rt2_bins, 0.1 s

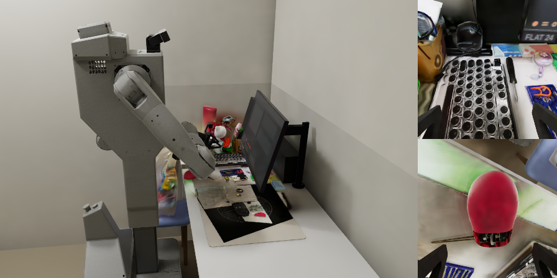R 278 84 76, 16 7 -98, -44 90 -1, 83. L 440 235 131, 92 -3 -38, -2 -100 2, 89. Camera 113 -1745 893, 13 93 -34, 99 -14 0

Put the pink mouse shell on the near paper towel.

0 127 128 128 128 128 128 21 128 128 128 128 128 128 0
